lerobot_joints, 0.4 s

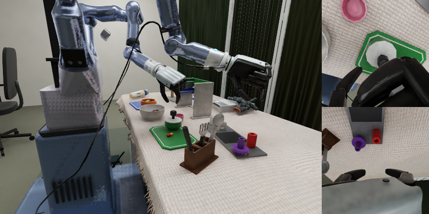R joints 88 -78 -13 -83 34 63 -71, 520 -372 164, -7 -49 -87, 99 -13 0, 37, tips -11 68 132, -10 127 139, -16 85 83, -34 84 78, -53 89 76. L joints -114 -100 6 -91 23 57 40, 333 -148 114, -8 -13 -99, 46 -88 8, 39, tips 21 64 129, 24 125 135, 23 85 77, 39 86 69, 57 92 62. Camera 102 -782 286, 27 92 -28, 96 -28 0
{"right_j1.pos": 88.2, "right_j2.pos": -77.8, "right_j3.pos": -13.3, "right_j4.pos": -82.6, "right_j5.pos": 34.0, "right_j6.pos": 62.9, "right_j7.pos": -70.7, "right_grip.pos": 36, "right_thumb_x.pos": -10.9, "right_thumb_y.pos": 68.4, "right_thumb_z.pos": 132.2, "right_index_x.pos": -9.9, "right_index_y.pos": 127.1, "right_index_z.pos": 138.6, "right_middle_x.pos": -16.4, "right_middle_y.pos": 84.8, "right_middle_z.pos": 83.2, "right_ring_x.pos": -34.2, "right_ring_y.pos": 83.9, "right_ring_z.pos": 78.3, "right_little_x.pos": -53.4, "right_little_y.pos": 89.2, "right_little_z.pos": 75.6, "left_j1.pos": -113.5, "left_j2.pos": -99.8, "left_j3.pos": 6.3, "left_j4.pos": -91.3, "left_j5.pos": 23.3, "left_j6.pos": 57.4, "left_j7.pos": 39.8, "left_grip.pos": 38, "left_thumb_x.pos": 20.5, "left_thumb_y.pos": 63.9, "left_thumb_z.pos": 128.5, "left_index_x.pos": 23.6, "left_index_y.pos": 125.5, "left_index_z.pos": 135.1, "left_middle_x.pos": 22.6, "left_middle_y.pos": 85.0, "left_middle_z.pos": 77.3, "left_ring_x.pos": 39.1, "left_ring_y.pos": 86.3, "left_ring_z.pos": 69.1, "left_little_x.pos": 56.6, "left_little_y.pos": 92.4, "left_little_z.pos": 62.4}

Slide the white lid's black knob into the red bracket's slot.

{"right_j1.pos": 88.2, "right_j2.pos": -77.8, "right_j3.pos": -13.2, "right_j4.pos": -82.6, "right_j5.pos": 34.0, "right_j6.pos": 62.9, "right_j7.pos": -70.8, "right_grip.pos": 42, "right_thumb_x.pos": -10.9, "right_thumb_y.pos": 68.5, "right_thumb_z.pos": 132.1, "right_index_x.pos": -9.9, "right_index_y.pos": 127.1, "right_index_z.pos": 138.6, "right_middle_x.pos": -16.4, "right_middle_y.pos": 84.8, "right_middle_z.pos": 83.3, "right_ring_x.pos": -34.2, "right_ring_y.pos": 83.9, "right_ring_z.pos": 78.3, "right_little_x.pos": -53.4, "right_little_y.pos": 89.1, "right_little_z.pos": 75.6, "left_j1.pos": -117.0, "left_j2.pos": -101.1, "left_j3.pos": 6.9, "left_j4.pos": -88.5, "left_j5.pos": 23.0, "left_j6.pos": 54.3, "left_j7.pos": 41.8, "left_grip.pos": 43, "left_thumb_x.pos": 20.5, "left_thumb_y.pos": 64.2, "left_thumb_z.pos": 128.5, "left_index_x.pos": 23.6, "left_index_y.pos": 125.5, "left_index_z.pos": 135.1, "left_middle_x.pos": 22.6, "left_middle_y.pos": 85.0, "left_middle_z.pos": 77.3, "left_ring_x.pos": 39.1, "left_ring_y.pos": 86.3, "left_ring_z.pos": 69.1, "left_little_x.pos": 56.6, "left_little_y.pos": 92.4, "left_little_z.pos": 62.4}
